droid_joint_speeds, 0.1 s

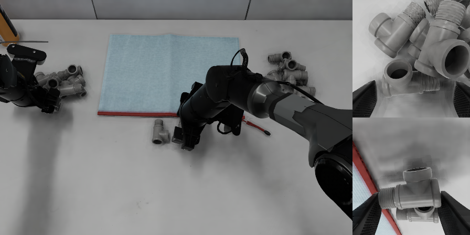R joints 34 126 -84 24 41 114, 362 -8 33, 8 36 -93, -99 16 -2, 56. L joints 2 116 -69 -1 29 17, 427 319 22, 29 0 -96, -23 -97 -7, 77. Camera 38 -5 703, 46 1 -89, 2 -100 0

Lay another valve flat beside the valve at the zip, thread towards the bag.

[0.00, 0.01, 0.00, 0.00, 0.00, 0.00, 0.85, 0.00, 0.01, 0.01, 0.00, -0.03, 0.00, 0.22]
